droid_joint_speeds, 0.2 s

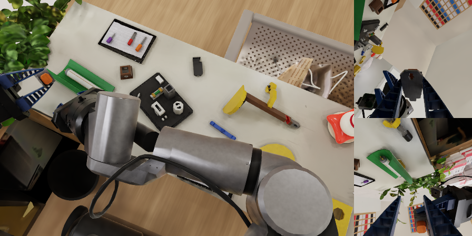R joints -94 -44 79 -115 117 -42 -40, 348 157 167, 24 66 -71, -86 48 16, 41. L joints -28 97 -78 -120 69 -57 -39, 366 226 196, 77 -64 2, 45 56 70, 33. Camera 228 -157 758, 27 10 -96, 35 -94 0

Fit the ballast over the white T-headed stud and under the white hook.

[0.00, 0.01, 0.00, 0.00, 0.00, 0.00, 0.00, 0.58, 0.81, -0.76, 0.74, 0.16, -0.15, 0.37, 0.47, 1.00]
